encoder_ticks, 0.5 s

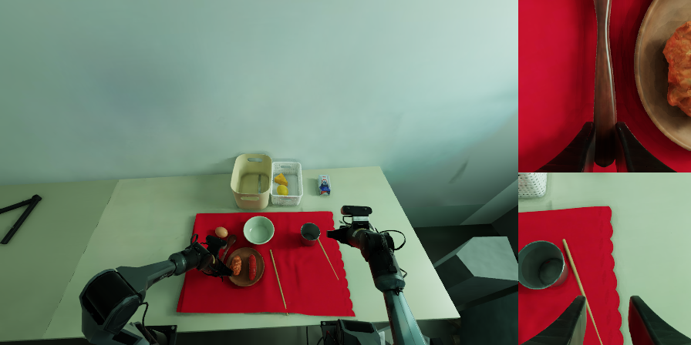R joints -6 61 -46 -1 47 1, 265 -336 217, 56 -7 -83, -14 -99 0, 31. L joints -38 97 -42 2 32 -18, 230 129 38, 16 -5 -99, -39 -92 -1, 15. Camera -76 -53 920, 67 0 -75, -3 -100 -3
1979,2742,1520,2040,2586,2058,31,1615,3155,1568,2076,2410,1849,15

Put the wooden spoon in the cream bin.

1979,2742,1520,2040,2586,2058,32,1613,3136,1546,2066,2449,1854,0
